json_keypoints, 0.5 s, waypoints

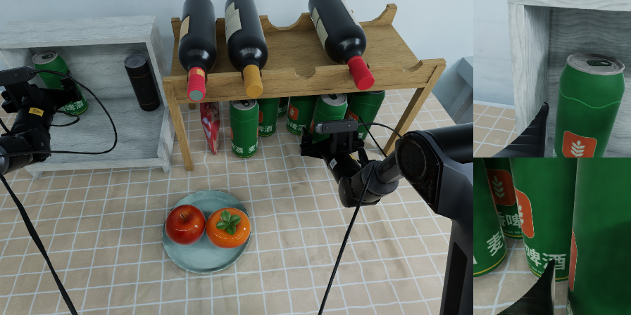R 501 -280 44, 96 0 -27, 0 -100 0, 81. L 599 341 188, 99 14 -9, 14 -99 4, 89. Camera 13 -37 595, 62 -4 -79, -10 -99 -3
{"right": {"points": [385.6, -280.3, 76.6, 501.1, -229.9, 43.9, 501.1, -330.5, 43.8]}, "left": {"points": [480.1, 324.3, 198.5, 606.1, 286.8, 190.3, 591.0, 394.4, 186.0]}}

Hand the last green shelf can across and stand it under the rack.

{"right": {"points": [324.7, -276.9, 93.6, 439.0, -223.5, 60.6, 441.2, -325.3, 60.7]}, "left": {"points": [542.0, 334.9, 174.5, 667.1, 297.1, 159.0, 652.6, 404.2, 157.6]}}
